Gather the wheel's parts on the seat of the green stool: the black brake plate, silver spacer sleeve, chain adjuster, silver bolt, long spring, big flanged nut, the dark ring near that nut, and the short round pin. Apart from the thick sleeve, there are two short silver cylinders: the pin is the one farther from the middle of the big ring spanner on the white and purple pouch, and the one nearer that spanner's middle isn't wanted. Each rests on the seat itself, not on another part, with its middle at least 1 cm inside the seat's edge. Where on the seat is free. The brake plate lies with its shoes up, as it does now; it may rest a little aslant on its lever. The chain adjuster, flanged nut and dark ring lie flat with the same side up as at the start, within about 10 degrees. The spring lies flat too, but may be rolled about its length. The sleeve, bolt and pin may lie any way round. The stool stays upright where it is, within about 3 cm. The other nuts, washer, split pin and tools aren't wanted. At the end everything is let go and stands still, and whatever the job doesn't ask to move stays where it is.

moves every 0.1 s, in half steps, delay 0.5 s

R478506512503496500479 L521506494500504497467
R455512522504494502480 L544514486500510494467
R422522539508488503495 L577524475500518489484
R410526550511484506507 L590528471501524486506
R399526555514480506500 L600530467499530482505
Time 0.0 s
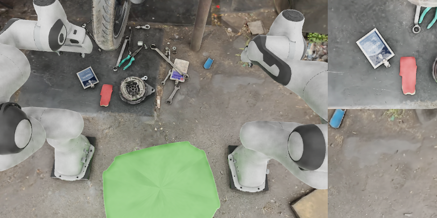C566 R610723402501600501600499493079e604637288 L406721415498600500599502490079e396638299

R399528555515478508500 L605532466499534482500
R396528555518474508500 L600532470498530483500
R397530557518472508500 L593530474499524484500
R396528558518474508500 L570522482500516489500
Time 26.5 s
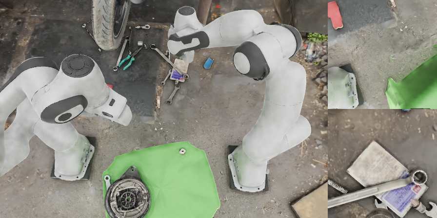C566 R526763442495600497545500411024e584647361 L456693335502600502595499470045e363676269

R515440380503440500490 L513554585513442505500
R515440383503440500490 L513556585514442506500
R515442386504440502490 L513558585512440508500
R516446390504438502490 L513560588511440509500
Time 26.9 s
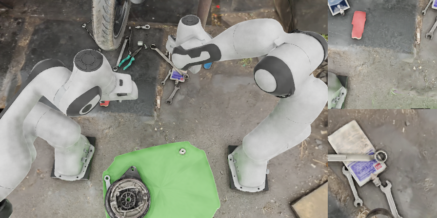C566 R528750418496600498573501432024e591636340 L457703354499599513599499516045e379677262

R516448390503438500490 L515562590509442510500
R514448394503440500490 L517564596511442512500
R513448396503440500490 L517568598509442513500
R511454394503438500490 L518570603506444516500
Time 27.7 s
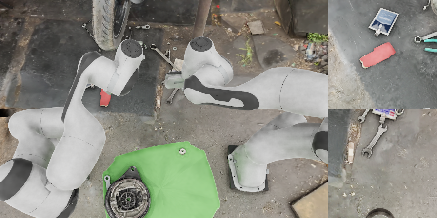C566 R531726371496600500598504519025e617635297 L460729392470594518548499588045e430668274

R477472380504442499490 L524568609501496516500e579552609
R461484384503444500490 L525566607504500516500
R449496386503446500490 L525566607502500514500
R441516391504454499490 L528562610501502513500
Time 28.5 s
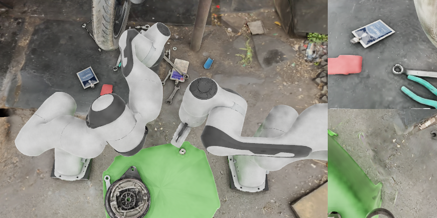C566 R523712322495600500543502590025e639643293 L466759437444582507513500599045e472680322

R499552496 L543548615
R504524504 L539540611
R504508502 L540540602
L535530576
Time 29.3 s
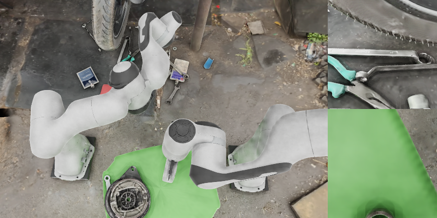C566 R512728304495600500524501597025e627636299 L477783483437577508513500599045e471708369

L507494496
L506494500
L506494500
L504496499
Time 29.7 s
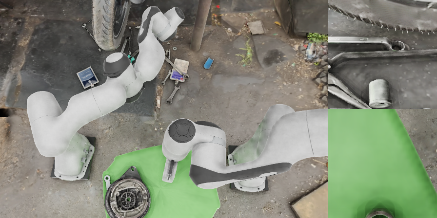C566 R512728305495600500524501597025e627636298 L479786491437577507513501599045e464715381

hold
hold
hold
hold
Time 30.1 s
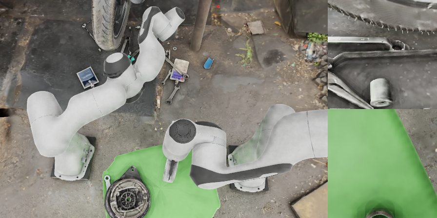C566 R512728305495600501524500597025e627636298 L480786491437577508513501599045e464715381

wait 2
R500500500500502500516 L489506502
R500500500500502500516 L476512503
R500500500500500500516 L464520506
L465526503
R500482500 L472528502
R500466500 L477528502e495498507
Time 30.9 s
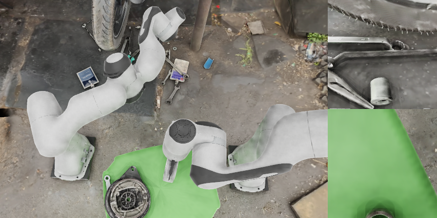C566 R512728305495600501524500597025e627636298 L480786491437577508513500599045e465715381

R500438500 L486522502e493494510
R500428500 L490512504
R499434501 L496504504
R499448501
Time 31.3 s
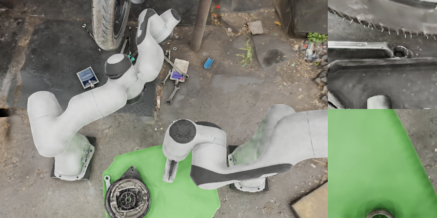C566 R512728305495600501524500597041e628637298 L472790491437577508513500599045e465715380

R500476503 L501502499499500501460
R501492501 L500500500500500503460
L501500501500500500471
L500500503500500500476
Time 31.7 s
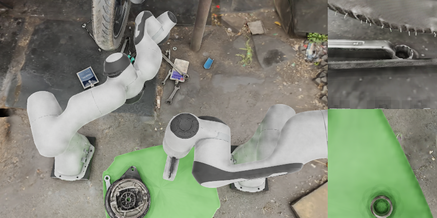C566 R512714304495600501524500597041e632638297 L470793492437577508513500599045e465714380

L499500501500500500476
L500500500500500500476
hold
hold
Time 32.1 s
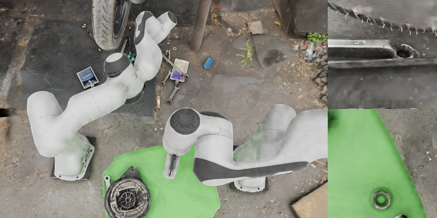C566 R512711305495600501524500597041e633639296 L470793492436577508513500599025e465715380

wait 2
L517480495
L533458491
L530448453
L509454418499498499490
L485470380499500496490
L479474367500502492490
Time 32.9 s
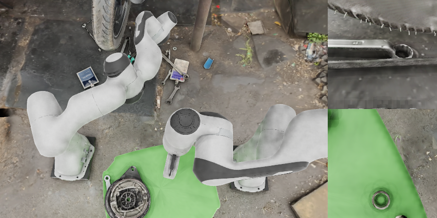C566 R512711305495600501524500597041e633639296 L471793492436577508513500599025e466713379

L467478364500502489490
L464482367499500487490
R513502523 L470478370498500486490
R528504548 L474468372499502484490
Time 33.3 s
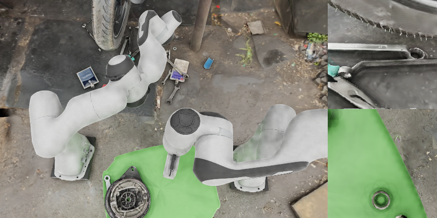C566 R512711305495600501524500597041e633639296 L475784477437578507512501599025e471703366

R550504584501500499479 L481454373499502484490e468426377
R560504600503500500479 L483448372499502484490e454428376
R556512614501500501494 L491438378499502484490
R547522619500498500509 L494432381498500483490
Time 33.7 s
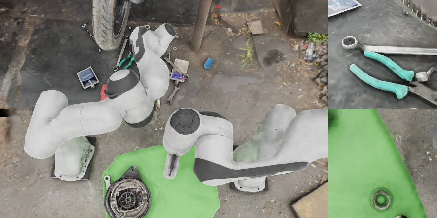C566 R513711306495600501524501597041e635639296 L469780449444583506512501599025e475687339

R527532624 L495422388499500484490
R512534625 L498418388498500486490
R496542623 L502414390499504490490
R489548621 L502412392499506490490
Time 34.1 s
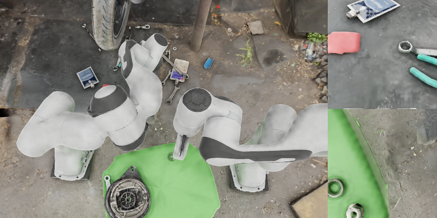C566 R524713326495600501525500597019e639642295 L467769423454589506513500599025e466671316

R480550619503508503500 L504408401499514493490
R473550618505514506500 L503406402500520494490
R468552613507516507500 L505404405500522497490
R467554612504516507500 L505404408499524499490
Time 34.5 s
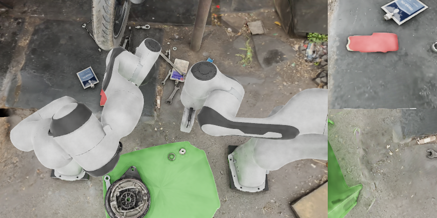C566 R528720351495600501524501597019e632639297 L467752400465594504514501599025e446660294

R466556613505518509500 L509406410499526501490
R466554616505520509500 L512406410500528503490
R466554613508522509500 L517410406503530506490
R464554615507522510500 L520412403504530507490
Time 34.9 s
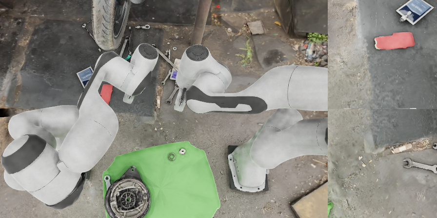C566 R523732376491600504533499594019e614632309 L469733379471595508527500596025e424661275

R463556613507524510500 L527420402507530510490
R463556613505524512500 L532424402507530510490
R460552613507524510500 L544436400508530512490
R460552613505524512500 L550444397509528513490
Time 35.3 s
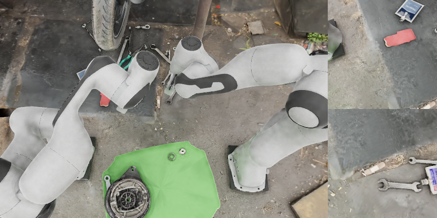C566 R516744400485598509547499588019e596632327 L473713359473595514547500588025e406667266

R459552614507522510500 L562460396512528513490
R459554614505522512500 L572470398512528513490
R454554613505522512500 L582492403514526512490
R451552613504520510500 L589506407514522512490
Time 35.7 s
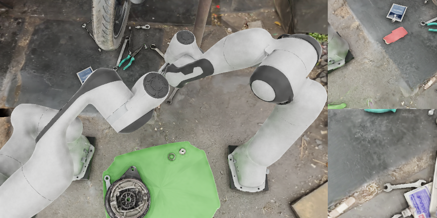C566 R509756423479596517563499578019e581640346 L480697337472592526567500575025e397669263

R449550613505520509500 L594526413512520510490
R449550613505518509500 L597532416514520509490
R449548604504514507500 L595542418512514508490
R451546600501510504500 L594548419511508506490
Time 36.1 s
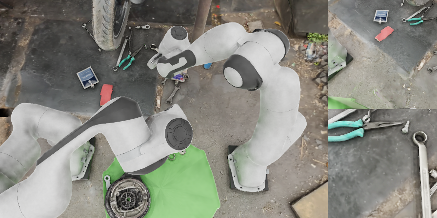C566 R501768447475594525575502566019e569654362 L494691314472587540581500558025e399670263

R460530578 L588562424508502506490
R471520560 L585572430507500505490
R488506528 L554586453506500503490
R497500511 L528592474
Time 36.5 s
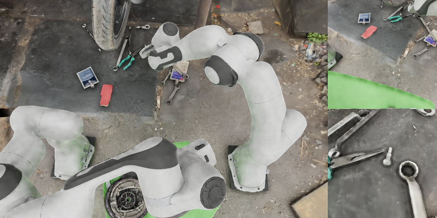C566 R491779469473591532583505556019e561673374 L514698295474581553589500545025e412672263

L503574494
L500552500
L500520503
L501504501
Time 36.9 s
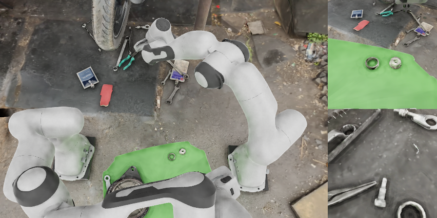C566 R485784481473591533584505554019e557687379 L530713281472577557590500544025e426680263

hold
hold
hold
hold
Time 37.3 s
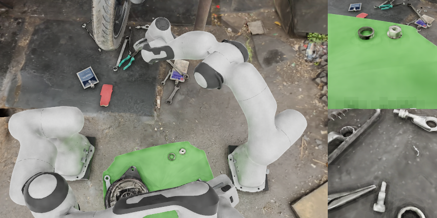C566 R485784481473591533584505554019e557689380 L530725280472577558590500544025e428685262

hold
R493508510 L501502501500500500516
R486516521 L501502501501500501516
R477532532499498499500 L501502501501500501516
R476540536
R481540526 L499478499
R487538518 L497460500
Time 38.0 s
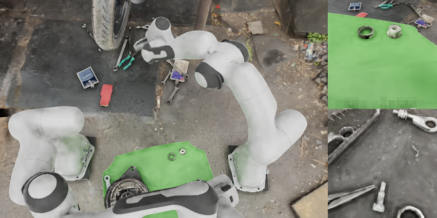C566 R485784481474591533584505554019e557691380 L530725280472577557590500544025e428685262

R493528507 L497434500
R494518505 L499420501
R497508503 L500428500
R497502503 L501444499
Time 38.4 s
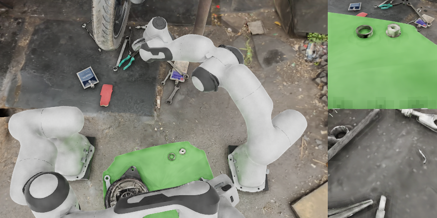C566 R481792487474591532584505554019e556701382 L531724281472576558590500544040e429684262

R497500500500500500481 L500476500
R497500500500500500481 L500494500
R497502500500500500492
R497502500500500500492
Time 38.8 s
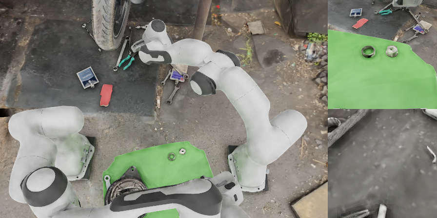C566 R480796488474591532584505554019e556708383 L530709281472577557590500544040e429680264

R499502501500500500492
hold
hold
hold
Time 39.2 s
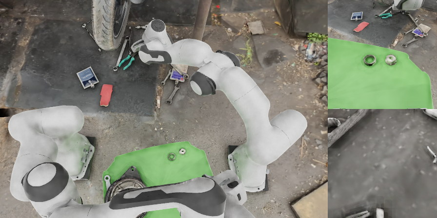C566 R480796488474591532584505554008e556709383 L530706280472577558590500544040e431678266

hold
hold
R506474492
R511448485
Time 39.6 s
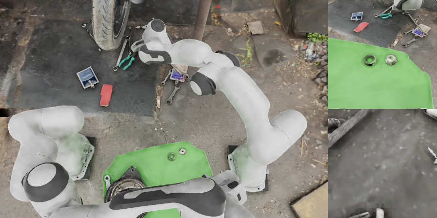C566 R480796488474591532584505554008e556706383 L530706281472576558590501544040e431678266

R523414457499498499492 L478498520500498500508
R532404435497494497492 L456494538500498500508
R541414408499492496492 L424490565500498497506
R544426397500492497492 L408490574499498496500
R544436389499492499492 L396492585499496496500
R544438386497492497492 L399492588502494496500
R546440387499490496492 L402492588502494496500e407508488
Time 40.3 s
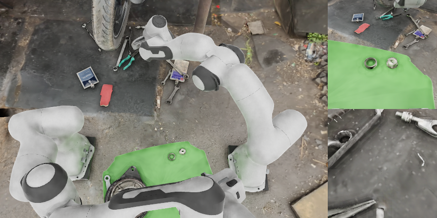C566 R483781482474592531583505556008e558690379 L527705285470576558589501545047e425677265

R543442384499490496492 L402492588500494494500
R544446383499490496492 L403498592502494493500
R546444384499490496492 L406502595502492493500
R546444384497490497492 L411510598502492493500
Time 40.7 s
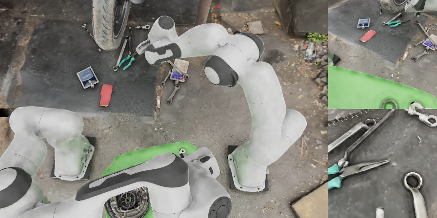C566 R492767460475593528580504560008e564663368 L507702301470576557587499549047e406674261

R546446384496490496492 L417514601502492493500
R544444386497488494492 L423526606503492492500
R544444386497488494492 L429532609503492492500
R546446384496490496492 L439542611503492494500
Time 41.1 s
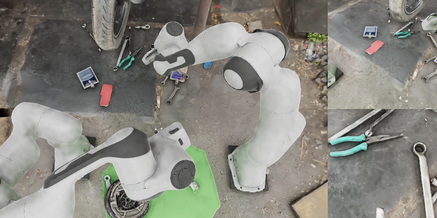C566 R500755437476594525575502566008e575646352 L486701320469577556584494554047e391677260

R547446386496490496492 L447548611503492494500
R544444386499488496492 L461558612503492494500
R546446384497488494492 L468564613502492496500
R546448384496488496492 L483574611501492499500
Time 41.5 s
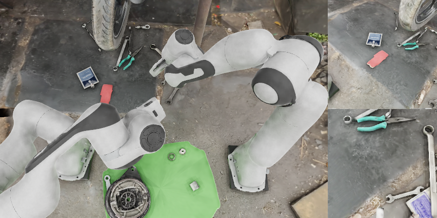C566 R509744413477595521569501572008e589635335 L470704343470578555579489560047e383681259

R544446386496488496492 L493580610501492499500e607460510
R541448386497488497492 L504586605503492500500e628452524
R542450383497490494492 L509590601503492500500
R537456381496490496492 L519594597501494501500
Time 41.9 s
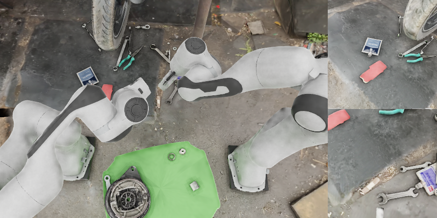C566 R517733390480596517563500578008e608632315 L460715366469578554575485565047e388680259

R530456380496490496492 L520592598501494501500
R522464376497490497492 L521590600500494503500
R517470373499490496492 L521590600500498503500
R505480373497490497492 L523588601498500504500
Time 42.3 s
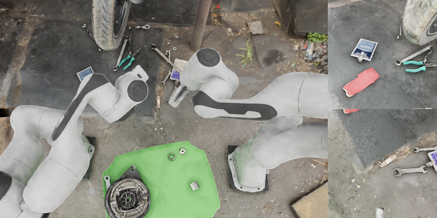C566 R526721366482597513556499583008e630638298 L459732388465577554571484569047e411672264

R497484372496492496492 L521586603500500506500
R483496375496492496492 L524582606498498507500
R474502374499492496492 L527578609500500508500
R468520380497494497492 L527570611500500508500
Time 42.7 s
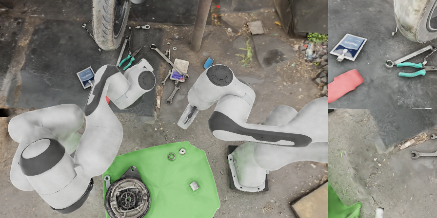C566 R530713340484598510549499587008e647648291 L463750409462576552568485571047e441665283

R467528384497494497492 L528564613500500508500
R476550418 L529552617498500507500
R486566450 L529544620498500507500
R495566486 L530532622498498507500
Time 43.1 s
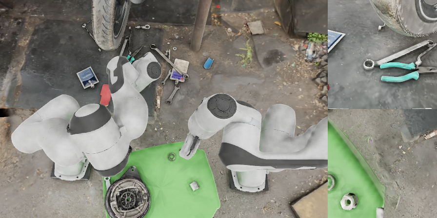C566 R527711313486599507543500590008e652651292 L466767431458574552569489572047e463671308

R499552496 L530524624498498507500e516572600
R501524501 L532520626498500507500
R503508500 L527522627497500506500
L523524628498500504500
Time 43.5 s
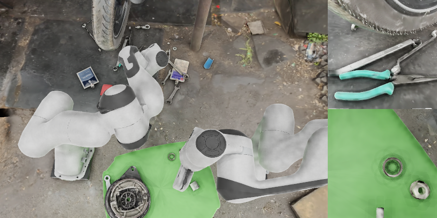C566 R522720295488599506540500591008e647646294 L471778456453572552570494572047e475685330

L521520633498500504500
L520520623
Re505506487 L518520614
Re502506487 L513512585
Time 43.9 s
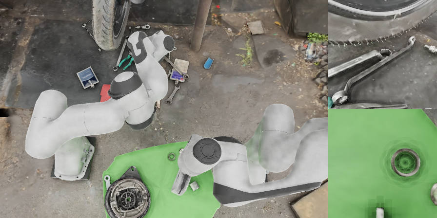C566 R522726294487599506541500591008e644644294 L476782482449569551570498572047e476700353

L512510560
L510504523
L511500503
L504498496
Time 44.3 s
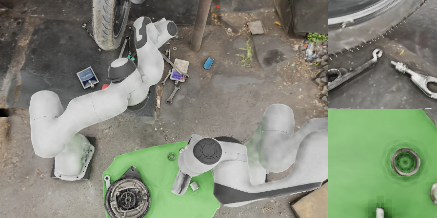C566 R522726294487599505540500591008e644645294 L478786508447568551570501572047e468712375

L503498497
hold
L504496499
L501498499
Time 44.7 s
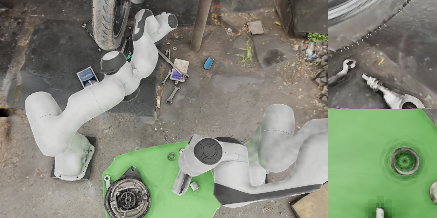C566 R522726294487599506540500591008e645645293 L479788516448569550570501572047e461718385

L500500500
hold
hold
hold
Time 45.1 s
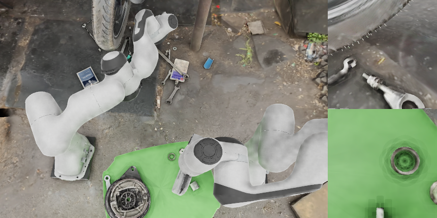C566 R522726294487599506540500591008e645645293 L479787516448569550570500572047e461718385

hold
hold
R500500500500500500517 L488504508
R500500500500500500517 L478510517
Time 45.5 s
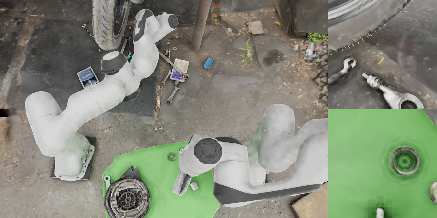C566 R522726294487599505540500591008e645645293 L479787516448569551570500572047e460719386

R500500500500500500516 L466520528
L463526534
R500482500 L469528528
R500464500 L478526523
R501438501 L489520515e469512526
R503428503 L491514511e474506522
R503434503 L497504506
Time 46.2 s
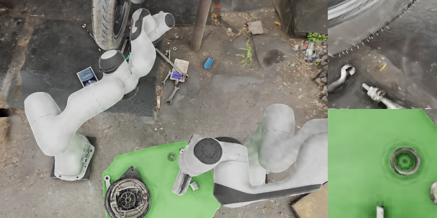C566 R522726294487599505540500591026e645646293 L473791521447569550569500572047e457721389

R501446504 L499504501
R501474504 L504504496500500503460
R503492503 L500502497500498503460
R503502503 L499502499500498500469
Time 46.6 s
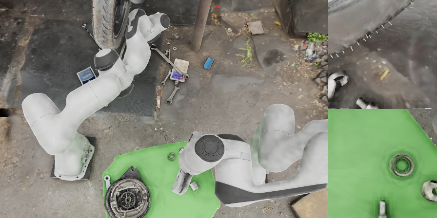C566 R522716294487599505540501591025e647647292 L469795525448569551570500572047e452724393

L500502500500500500484
L500502500500500500484
L500502500500500500484
hold
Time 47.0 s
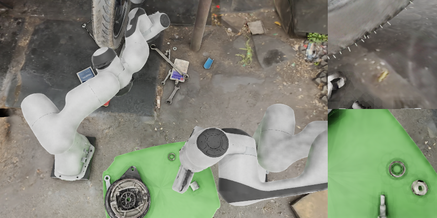C566 R522709294488599505540501591025e648648292 L469795525447568550569501572016e450724395

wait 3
L504492496
L507480493
L516466482
L522456477
L521462475
L516470479
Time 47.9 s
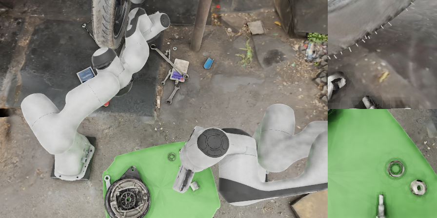C566 R522709294487599505540500591025e648648292 L469795525447568550569500572016e451723394

L505484490
L500492497e500482500
Le496488504
L501496501
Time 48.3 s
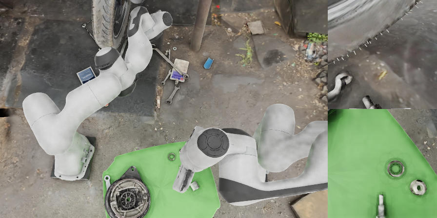C566 R522709294487599505540500591025e648648292 L474788521447568550569500572016e456719391

L503492500
L503494500
L499496499
hold
